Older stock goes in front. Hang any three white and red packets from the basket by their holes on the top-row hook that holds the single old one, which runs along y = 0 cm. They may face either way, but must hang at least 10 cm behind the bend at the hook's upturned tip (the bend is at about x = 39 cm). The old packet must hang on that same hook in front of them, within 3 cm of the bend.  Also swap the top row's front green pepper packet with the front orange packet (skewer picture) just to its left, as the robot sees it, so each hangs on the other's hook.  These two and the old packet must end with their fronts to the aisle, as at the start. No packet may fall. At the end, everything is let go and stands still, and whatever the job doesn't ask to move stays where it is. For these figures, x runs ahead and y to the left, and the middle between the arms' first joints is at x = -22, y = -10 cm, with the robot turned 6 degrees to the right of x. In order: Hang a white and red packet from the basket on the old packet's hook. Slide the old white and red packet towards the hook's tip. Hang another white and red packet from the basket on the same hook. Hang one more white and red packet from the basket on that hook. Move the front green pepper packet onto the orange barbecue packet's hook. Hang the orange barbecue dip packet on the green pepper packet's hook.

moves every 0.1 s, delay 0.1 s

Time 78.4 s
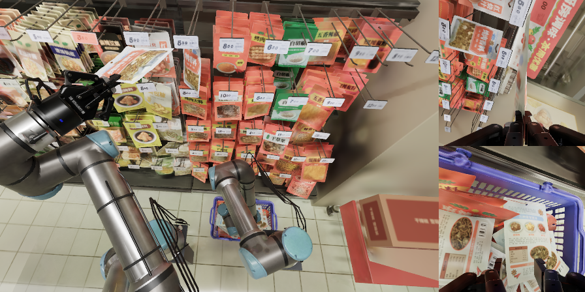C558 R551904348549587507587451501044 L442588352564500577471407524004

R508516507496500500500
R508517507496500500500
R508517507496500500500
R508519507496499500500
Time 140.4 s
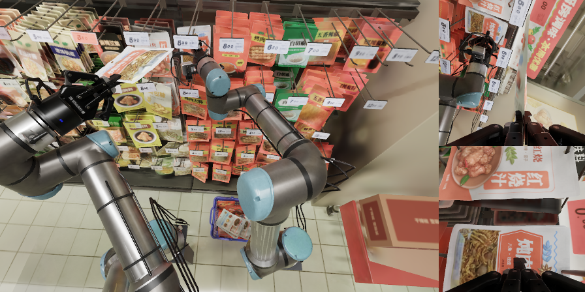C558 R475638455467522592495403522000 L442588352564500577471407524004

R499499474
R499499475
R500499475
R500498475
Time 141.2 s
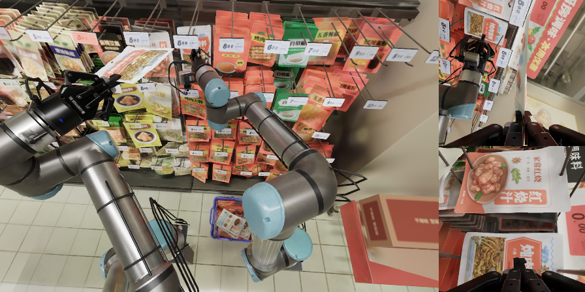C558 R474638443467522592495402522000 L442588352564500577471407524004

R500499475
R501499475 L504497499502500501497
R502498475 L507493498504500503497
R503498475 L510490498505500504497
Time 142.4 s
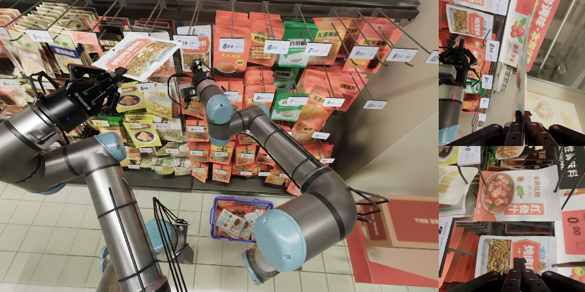C558 R476638425467522592495402522000 L448582350565495576479403512004

R509498476 L510489498509500505497
R509498475 L510489498509500505497
R509498476 L509489498508500505497
R509498476 L509491500508501505497
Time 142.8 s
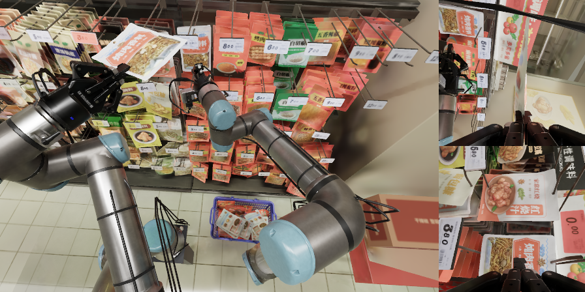C558 R478638420467522592495402522000 L450580350565493576483402506004

R508498476500500502500 L509491501509501506497
R508498476 L509492502509501506497
R509498476499500503500 L508492502510501506497
R509497476499501503500 L508493502510501506497
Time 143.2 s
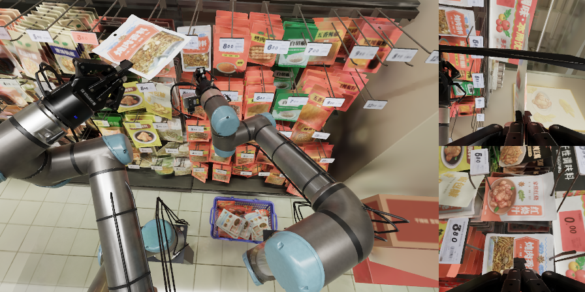C558 R480637414466522592497402522000 L453578350566490574488401498004

R508498477499501503500 L508493502509500506497
R508498477499502505500 L509495506511500508497
R508498477498502508500 L509497508512500509497
R508497477498503510500 L510499511513501510497
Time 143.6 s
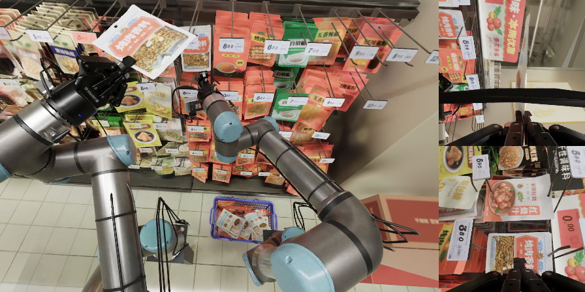C558 R482637409467522592499403523000 L454576351567488573493401491004

R508497479498503511500 L509499511512501510497
R507497480497503512500 L510502513512501510497
R506497482497504514500 L510505517512501511497
R506497483497504515500 L511507518512500512497
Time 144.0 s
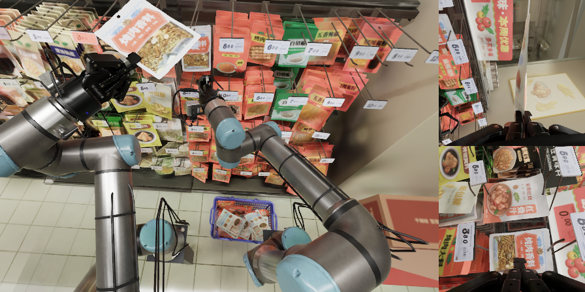C558 R483636404467520592510404525000 L457576354569486571502402479004

R505497485497504515500 L510508518511500511497
R505497486497504515500 L510509518510500511497
R505497486497504515500 L510511518510500511497
R505497486497504514500 L509512519510500511497
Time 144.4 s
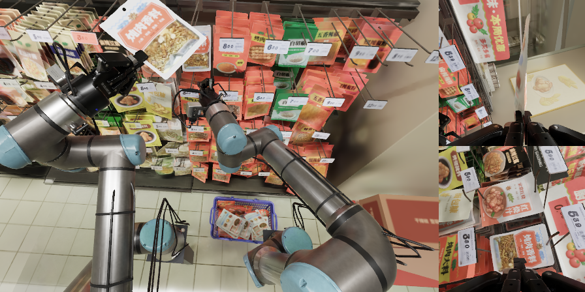C558 R484636400468519593523406527000 L459578358570486570511405470004

R505497486497504514500 L510513519510500512497
R505498488497503512500 L508512517508500510497
R505498489497503512500 L508513517508501510497
R505498489497503512500 L508514517507501510497
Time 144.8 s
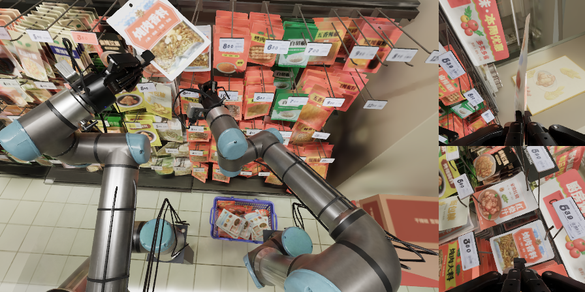C558 R485635398468518593534410528000 L462581362571487569519409463004

R505498489498503513500 L508515517507501510497
R505498488498503513500 L509516517507501511497
R505498488498503513500 L509516517508501511497
R505498488498503513500 L509516517508500511497
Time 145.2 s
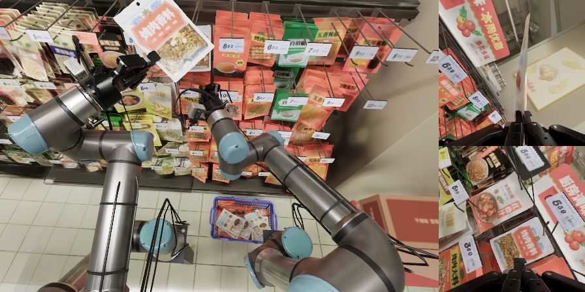C558 R487635395469516594544415529000 L463584366573489567527414457004

R505498488497503513500 L509517517507500511497
R505498489497503513500 L509517517507501510497
R505498489497502513500 L508518517507501510497
R505498489498502512500 L508519517507501510497
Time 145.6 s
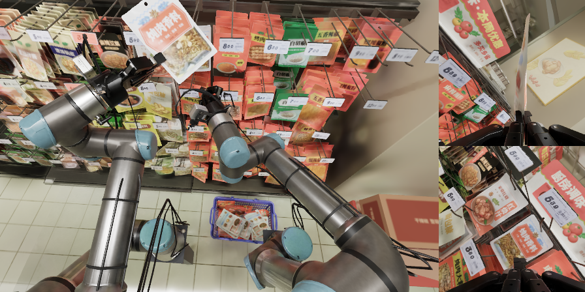C558 R488634392469515594553421530000 L466588370574491567534419452004

R504498491498502510500 L507515514506501509497
R504499490498502510500 L507516513506501509497
R505499490498502510500 L507516513506501509497
R505499490498502511500 L507518513506501509497
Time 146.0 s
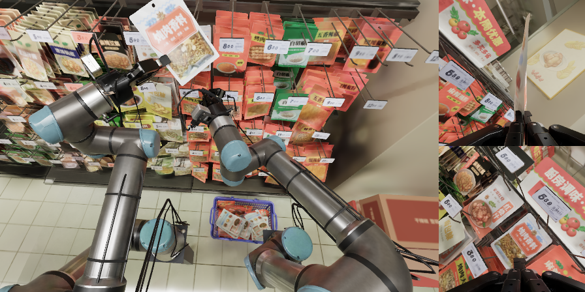C558 R488634390470514594560426531000 L467592373575493566540425447004

R505499490498502512500 L507519514506501510497
R505499489498503512500 L507520514506501510497
R505499491498502510500 L506517512505501509497
R505499491498502510500 L506517512505501509497
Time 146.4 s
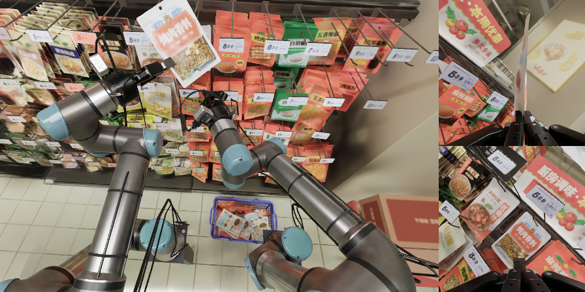C558 R489634388470513595568433531000 L469596376576496565545431443004

R505499491498502510500 L505518512505501509497
R505499490498502511500 L505519513506502509497
R505499489498502512500 L506521513506502510497
R505499489498502512500 L506521513506502510497
